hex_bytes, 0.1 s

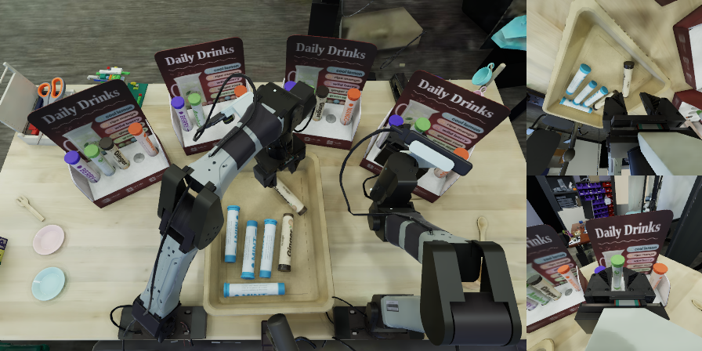R 356 673 430, 53 11 84, 84 10 -54, 27. L 32 740 351, 5 100 -7, 77 0 63, 45. Camera 844, -1 90 43, 100 2 0

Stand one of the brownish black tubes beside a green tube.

800800800800800800E4580080080080080080086E
